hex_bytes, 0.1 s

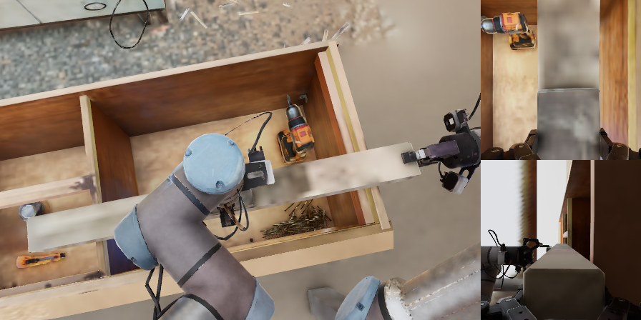R 348 784 167, -98 4 -18, 4 100 0, 78. L -34 748 92, -1 100 -1, 19 -1 -98, 68. Camera 1229, 0 98 22, 100 0 0

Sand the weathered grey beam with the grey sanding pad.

8008008008008008007217388028158037E580073F
